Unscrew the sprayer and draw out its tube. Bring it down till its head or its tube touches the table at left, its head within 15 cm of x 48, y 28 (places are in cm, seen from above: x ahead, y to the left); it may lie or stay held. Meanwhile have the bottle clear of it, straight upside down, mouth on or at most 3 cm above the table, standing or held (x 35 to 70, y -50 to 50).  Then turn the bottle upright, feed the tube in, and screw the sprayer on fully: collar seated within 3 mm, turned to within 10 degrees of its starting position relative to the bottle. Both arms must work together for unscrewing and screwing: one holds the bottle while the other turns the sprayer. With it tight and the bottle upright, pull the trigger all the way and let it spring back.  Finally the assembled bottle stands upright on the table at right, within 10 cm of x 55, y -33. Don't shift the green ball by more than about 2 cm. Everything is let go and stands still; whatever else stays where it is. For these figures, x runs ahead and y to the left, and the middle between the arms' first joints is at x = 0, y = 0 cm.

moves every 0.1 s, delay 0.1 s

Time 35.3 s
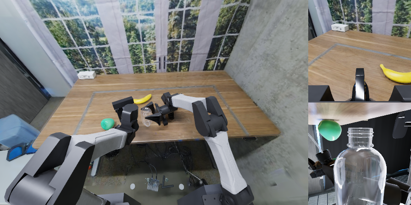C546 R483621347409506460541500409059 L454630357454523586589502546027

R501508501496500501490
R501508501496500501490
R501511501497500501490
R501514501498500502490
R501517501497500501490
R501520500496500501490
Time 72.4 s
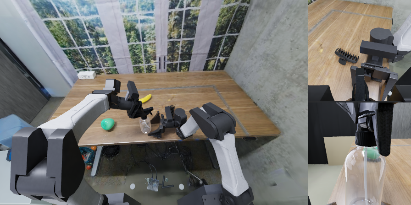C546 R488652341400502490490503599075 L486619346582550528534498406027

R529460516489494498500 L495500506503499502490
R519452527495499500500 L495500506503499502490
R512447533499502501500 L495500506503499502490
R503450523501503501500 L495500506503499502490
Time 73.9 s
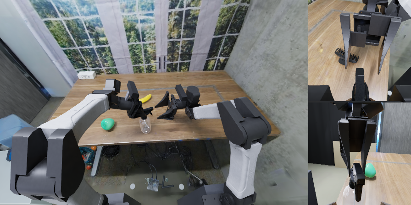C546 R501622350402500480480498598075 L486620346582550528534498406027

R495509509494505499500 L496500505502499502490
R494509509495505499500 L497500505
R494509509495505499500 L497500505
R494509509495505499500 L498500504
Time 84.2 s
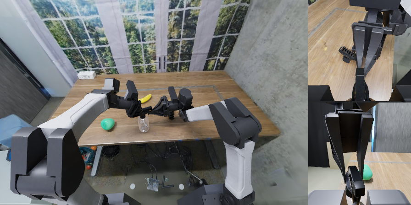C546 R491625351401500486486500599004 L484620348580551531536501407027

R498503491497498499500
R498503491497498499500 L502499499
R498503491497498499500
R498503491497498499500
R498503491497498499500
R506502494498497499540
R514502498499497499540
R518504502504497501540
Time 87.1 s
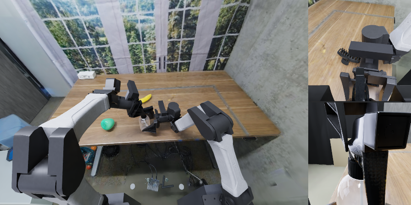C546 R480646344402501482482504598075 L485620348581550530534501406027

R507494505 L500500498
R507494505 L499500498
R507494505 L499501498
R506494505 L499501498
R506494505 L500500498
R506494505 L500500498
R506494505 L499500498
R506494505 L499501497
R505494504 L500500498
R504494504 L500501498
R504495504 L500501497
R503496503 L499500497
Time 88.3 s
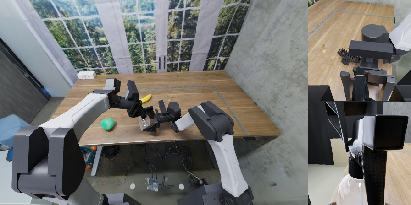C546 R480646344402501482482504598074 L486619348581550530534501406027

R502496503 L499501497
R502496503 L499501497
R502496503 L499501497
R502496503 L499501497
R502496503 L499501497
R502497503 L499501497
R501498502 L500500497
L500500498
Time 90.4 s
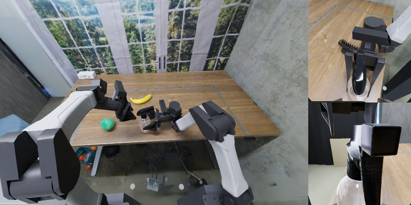C546 R481645344401502483483505598059 L471616342580552531542491410060

R500476501496501498490 L449479505497455510500
R501466509501506500490 L456487493496454510500
R502461517504510502490 L460493485494454509500
R515463531507520503490 L469494486495462508500
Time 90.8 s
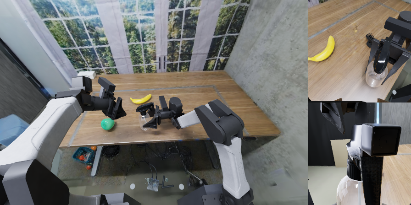C546 R482636344401502483484506598059 L459611340558559556573492432060

R528467542507528503490 L477493487497470506500
R549478549505537503490 L486492491500480505500
R563485553504543503490 L493493493501488504500
R572491553504546502490 L496495497501493504500
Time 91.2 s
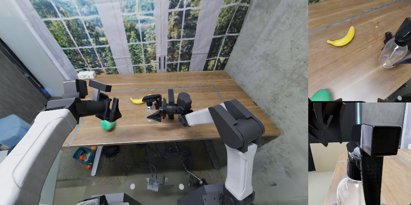C546 R492627354400501509509502600059 L453609336540563567588493454060

R576491553504547502490 L498496499501495503500
R577488551506547502490 L497496500501496503500
R578486549506546502490 L497496501502497503500
R577486546506545501490 L498495501502498504500
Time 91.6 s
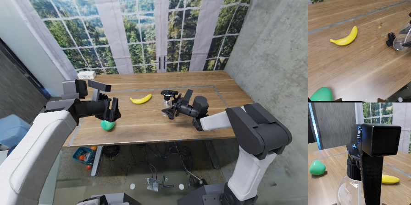C546 R516628366414504551551504586059 L453609336538563568590493457060

R577487544506544501490 L498495501502498504500
R575491541506543501490 L498496500502498504500
R575496538505543500490 L498496500502498503500
R575497538504543500490 L498496500502498503500
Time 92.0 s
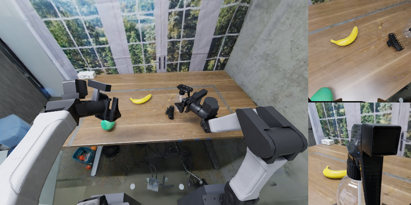C546 R538628378442505582582503558059 L453609336537563568590494457060

R576497539504543500490 L498496499501498503500
R572495537505540500490 L498496499501498503500
R569493538506538500490 L498496499501498503500
R556491537509530501490 L498496499501498503500
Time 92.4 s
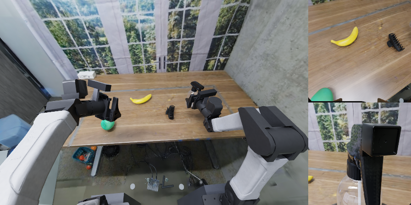C546 R558628386477505597597501523059 L453609336537562569590494457060

R545489535512524501490 L498496499501498503500
R531504528509516501490 L498496499501498503500
R520516522506511500490 L499496499501498503500
R512523514503507500490 L500496499
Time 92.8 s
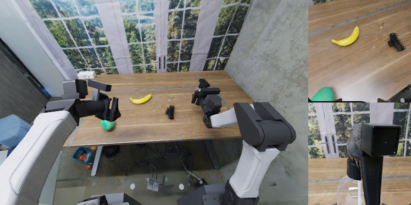C546 R570630394497502600600500503059 L452608336536563569590495458060

R508525509501505500490 L500497499
R506512508503504500490
R506501508505504500490
R502498507505503500490
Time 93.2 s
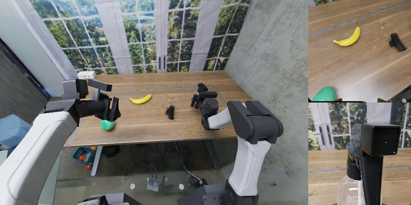C546 R571639395500506600600500500059 L452608336534563570591497458060

R498501504504502500490
R498501504504502500490
R499501504504502500490
R500502504504502500490
R500502504504502500490
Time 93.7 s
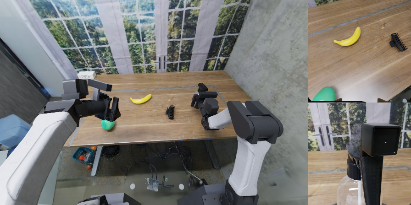C546 R572638395500506600600500500059 L452608336534563570591497459060

R500503504503502500490
R500503504503502500490
R500504504503502500490
R500504504503502500490
R500504504503502500490
R500504504503502500490
R500503504503502500490
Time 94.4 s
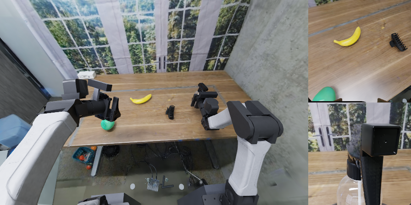C546 R572638395500505600600500500059 L452608336534563570591497459060

R500502504
R499498504
R499494504503501500490
R498494504503500500490
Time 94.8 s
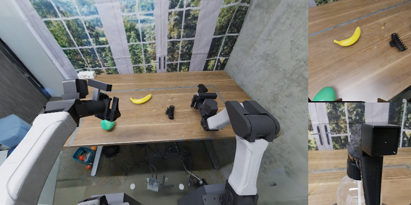C546 R572640395502505600600500498059 L452608336534563570591497459060

R498495503
R498495503
R498493504505500500490
R498492504506500500490
R498497504506500500490
R498505503504500500490
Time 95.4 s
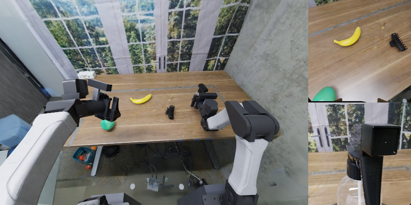C546 R572639395502503600600500498059 L452608336534563570591497459060

R498512503
R498516502501500500490
R498513502500500500490
R498509502
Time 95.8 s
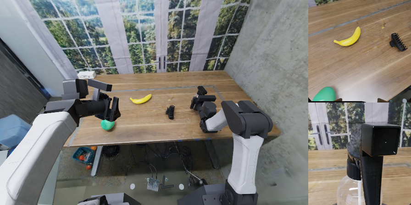C546 R572644395502503600600500498059 L452608336534563570591497459060

R498505502
R498505502
R498505502
R498505502
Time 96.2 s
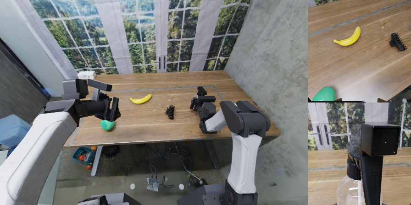C546 R572645395502502600600500498059 L452608336534563570591497459060

R498504502
R498504502
R498505501
R499504501
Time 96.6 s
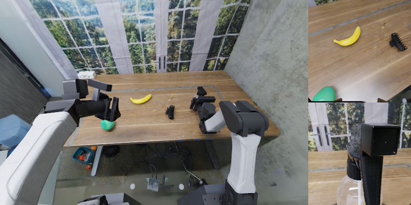C546 R572645396502501600600500498059 L452608336534563570591497459060

R499504501
R499504501
R499504501
R498504501
R499504500
R499504500
R499504499
R499504499
R499504499
R499501500498500500516
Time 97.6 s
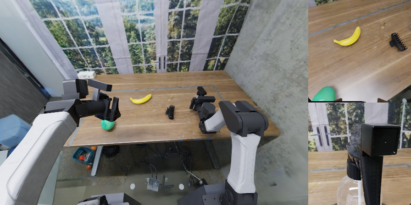C546 R572645396502501600600500498059 L452608336534563570591497459060

R500497500499500500516
R500491501500500500516
R500485502502500500500
R501485502
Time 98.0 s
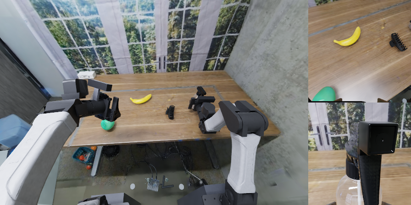C546 R572645396502501600600500498075 L452608336534563570591497459060

R501486502501500500500
R501494496497500500500
R501502490494500500500
R501508479489501500500
R501511468484501500500
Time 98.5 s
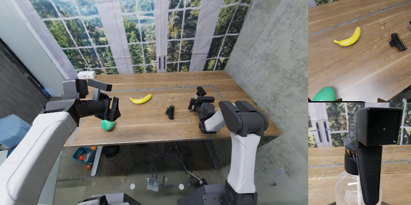C546 R572648395502506600600500498075 L452608336534563570591497459060

R501510455479501500500
R501508447476501500500
R501483450484501501500
R500461456492501501500
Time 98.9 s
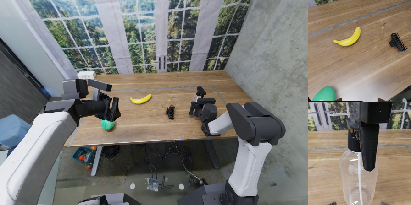C546 R572650383502524597600499498075 L452608336534563570591497459060

R500450470501501502500
R500449481506501502500
R501474486
R502496487
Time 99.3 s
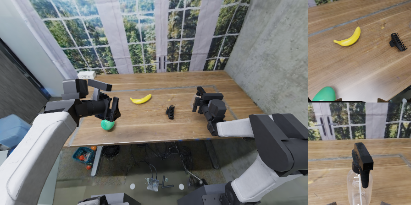C546 R571632377502519598600499498075 L452608336534563570591497459060

R502511489494501501500
R501513492494501501500
R501510493495501501500
R501507494496501501500
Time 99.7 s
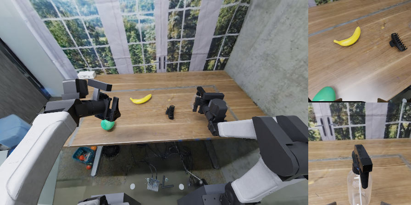C546 R571632376502520598600499498075 L452608336534563570591497459060

R502506495497501501500
R502504495
R501503496
R501503496
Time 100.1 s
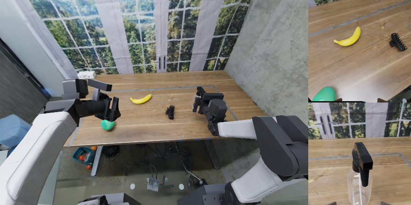C546 R571633376502522598600499498074 L452608336534563570591497459060

R502503496
R502503496
R501503496
R502503496
R502503496
R502503496
R502503496
R502503495
R502503496
R502502496
R502501497
R502501497
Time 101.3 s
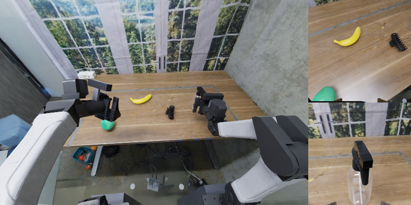C546 R571634376502522597600500498074 L452608336534563570591497459060

R502501497
R502501497
R502501497
R502501497
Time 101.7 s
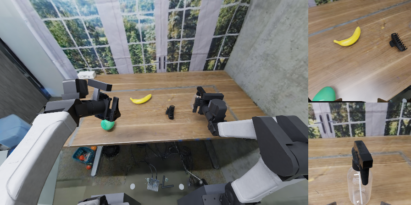C546 R571634376502523597600500498074 L452608336534563570591497459060

R501500497
